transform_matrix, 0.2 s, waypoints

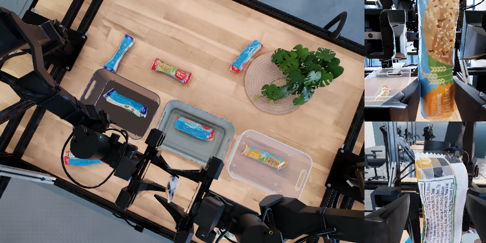R -206 14 209, 1 100 -4, 100 -1 3, 54. L -205 4 167, -3 -100 9, -100 3 -2, 30. Camera -120 17 697, 9 4 -99, 41 -91 0
right matrix: -0.031 0.999 0.012 -0.206 0.045 -0.011 0.999 0.014 0.999 0.031 -0.044 0.209; gripper: 0.054
left matrix: -0.022 -0.999 -0.034 -0.205 0.089 0.032 -0.995 0.004 0.996 -0.025 0.089 0.167; gripper: 0.030

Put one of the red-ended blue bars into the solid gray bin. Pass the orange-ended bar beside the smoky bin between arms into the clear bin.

right matrix: -0.031 0.999 0.012 -0.206 0.043 -0.010 0.999 0.017 0.999 0.031 -0.043 0.210; gripper: 0.011
left matrix: -0.023 -0.999 -0.035 -0.205 0.091 0.033 -0.995 0.004 0.996 -0.026 0.090 0.166; gripper: 0.000
